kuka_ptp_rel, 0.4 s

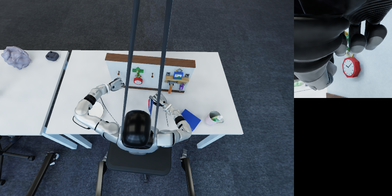R joints -22 -47 46 13 -39 -27 -35, 318 -45 112, 3 86 -51, 45 44 78, 16, tips -41 78 127, -38 107 127, -32 75 77, -47 78 73, -57 81 60. L joints -70 82 -82 2 62 -17 22, 373 189 187, 59 18 -79, 30 -95 2, 55, tips 10 65 135, 7 134 131, 14 81 76, 29 84 75, 42 84 66. Camera -196 -47 1057, 48 3 -88, 9 -100 2

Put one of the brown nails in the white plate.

R: PTP_REL {A1 0.15, A2 0.01, A3 -0.22, A4 -0.11, A5 -0.08, A6 -0.03, A7 0.09}
R: GRIP(0.0)
L: PTP_REL {A1 3.17, A2 -6.91, A3 -0.79, A4 13.11, A5 10.80, A6 10.56, A7 16.73}
L: GRIP(59.3)
